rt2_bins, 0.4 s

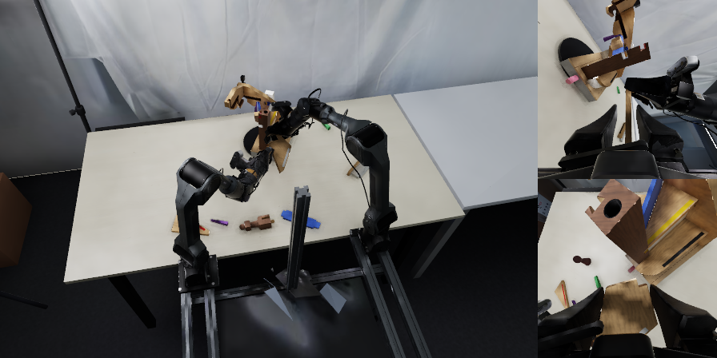R 398 -39 172, 29 43 -85, 40 -87 -30, 72. L 326 2 171, 80 -58 -16, -7 -36 93, 28. Camera -560 166 1146, 62 -12 -78, -18 -98 0

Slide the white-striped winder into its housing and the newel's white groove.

0 128 128 128 128 128 128 99 137 120 126 129 128 130 182
